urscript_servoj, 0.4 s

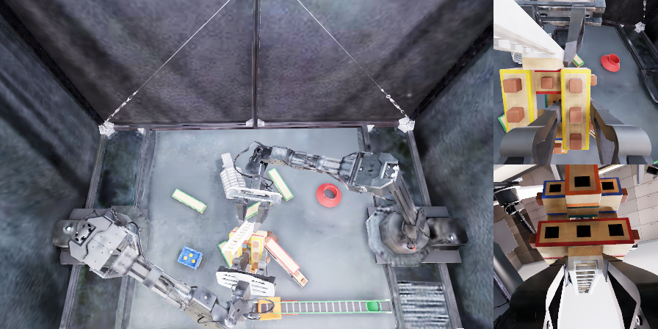R joints -24 35 -12 76 98 80, -12 26 205, -97 18 -16, -22 -94 27, 31. L joints -32 24 -7 54 86 51, -78 4 195, 75 -33 -57, -20 -94 28, 31. Camera -188 18 1056, 40 2 -92, 0 -100 -2
servoj([-0.4270, 0.6097, -0.2046, 1.3320, 1.7085, 1.3995]) # right
rq_move(124) # right
servoj([-0.5516, 0.4171, -0.1154, 0.9365, 1.5047, 0.8978]) # left
rq_move(122) # left

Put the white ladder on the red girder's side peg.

servoj([-0.4234, 0.6079, -0.1925, 1.3322, 1.7027, 1.3900]) # right
rq_move(255) # right
servoj([-0.5188, 0.4058, -0.1101, 0.9751, 1.5203, 0.9014]) # left
rq_move(255) # left
